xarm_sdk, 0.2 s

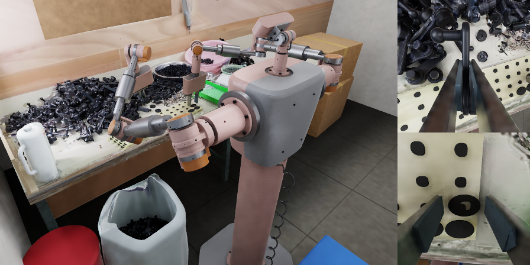R 547 -73 34, 9 4 -99, 12 -99 -3, 46. L 622 182 125, 31 -28 -91, -13 -96 25, 6. Camera -487 752 740, 63 -53 -56, -64 -77 0
right.set_servo_cartesian([546.5, -73.0, 34.3, -178.2, -5.7, 6.7])
right.set_gripper_position(498)
left.set_servo_cartesian([621.5, 182.3, 125.2, 164.7, -19.4, -2.6])
left.set_gripper_position(68)

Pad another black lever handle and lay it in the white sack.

right.set_servo_cartesian([546.5, -72.9, 34.3, -178.2, -5.7, 6.7])
right.set_gripper_position(499)
left.set_servo_cartesian([619.4, 181.4, 132.2, 164.4, -19.9, -2.7])
left.set_gripper_position(0)
